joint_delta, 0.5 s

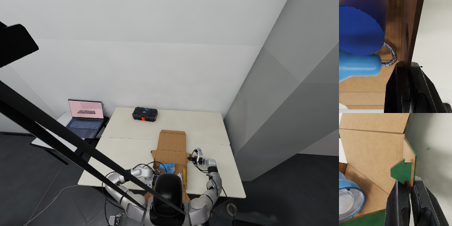R joints -59 -48 42 46 74 48 40, 375 -147 42, 40 71 -58, 30 -70 -65, 5. L joints -62 72 -57 -36 36 -23 -76, 241 123 90, 35 0 -94, 4 100 1, 2. Camera -79 -15 1034, 69 4 -72, 5 -100 0

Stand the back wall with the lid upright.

R501500496496500503499495 L500500500500500500500498
